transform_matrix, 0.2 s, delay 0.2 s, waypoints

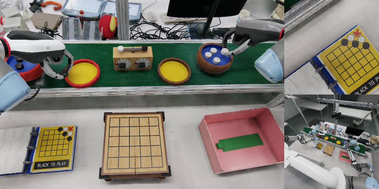R 714 -428 100, -3 68 -73, 100 -3 -7, 27, tips -35 108 201, -34 151 201, -24 122 123, -45 121 109, -64 116 91. L 625 204 87, -28 -47 -84, 91 -41 -7, 24, tips 40 109 195, 37 149 196, 26 121 120, 47 120 105, 66 113 87. Camera 194 -24 623, 52 -8 -85, -7 -100 5
right matrix: 0.070 0.997 -0.029 0.714 0.732 -0.031 0.681 -0.428 0.678 -0.069 -0.732 0.100; gripper: 0.027; thumb: -0.035 0.108 0.201; index: -0.034 0.151 0.201; middle: -0.024 0.122 0.123; ring: -0.045 0.121 0.109; little: -0.064 0.116 0.091
left matrix: 0.308 0.910 -0.278 0.625 0.780 -0.408 -0.474 0.204 -0.545 -0.071 -0.835 0.087; gripper: 0.024; thumb: 0.040 0.109 0.195; index: 0.037 0.149 0.196; middle: 0.026 0.121 0.120; ring: 0.047 0.120 0.105; little: 0.066 0.113 0.087

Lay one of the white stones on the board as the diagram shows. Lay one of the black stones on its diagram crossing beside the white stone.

right matrix: 0.068 0.997 -0.031 0.715 0.737 -0.029 0.676 -0.429 0.673 -0.069 -0.737 0.102; gripper: 0.000
left matrix: 0.309 0.911 -0.272 0.573 0.785 -0.406 -0.467 0.080 -0.536 -0.069 -0.841 0.053; gripper: 0.000
